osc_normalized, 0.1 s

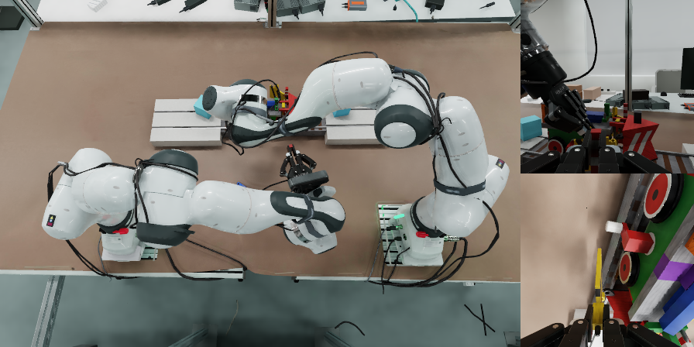R 333 -7 151, 23 -53 -82, 96 25 11, 12. L 208 -68 202, 96 27 -2, 27 -96 -2, 11. Camera -248 14 1157, 36 2 -93, 1 -100 -2

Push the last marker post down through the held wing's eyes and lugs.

[-0.001, 0.001, -0.006, 0.000, 0.000, 0.000, 0.99, 0.000, 0.000, 0.000, 0.000, 0.000, 0.000, 1.00]
